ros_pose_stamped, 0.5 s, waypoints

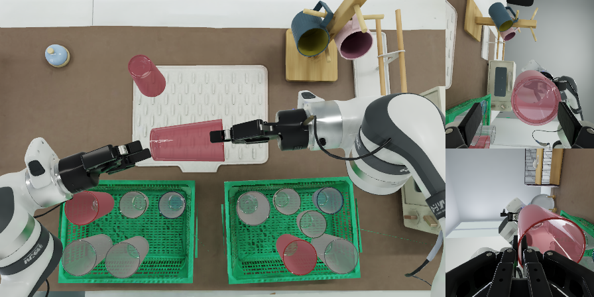R 533 -14 338, -8 99 -8, 0 -8 -100, 7. L 517 131 280, 34 -94 -6, 5 -4 100, 87. Camera 453 -16 879, 11 -2 -99, -1 -100 2
right_pose: {position: {x: 0.5331, y: -0.0145, z: 0.3378}, orientation: {x: -0.734, y: -0.029, z: 0.029, w: 0.678}}
right_gripper: {position: 0.0067}
left_pose: {position: {x: 0.5171, y: 0.1305, z: 0.2795}, orientation: {x: 0.714, y: 0.137, z: 0.108, w: 0.678}}
left_gripper: {position: 0.0873}

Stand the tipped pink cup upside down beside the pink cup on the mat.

right_pose: {position: {x: 0.5326, y: -0.0129, z: 0.3395}, orientation: {x: -0.732, y: -0.030, z: 0.028, w: 0.680}}
right_gripper: {position: 0.0000}
left_pose: {position: {x: 0.5259, y: 0.1284, z: 0.3021}, orientation: {x: 0.694, y: 0.126, z: 0.127, w: 0.698}}
left_gripper: {position: 0.0872}
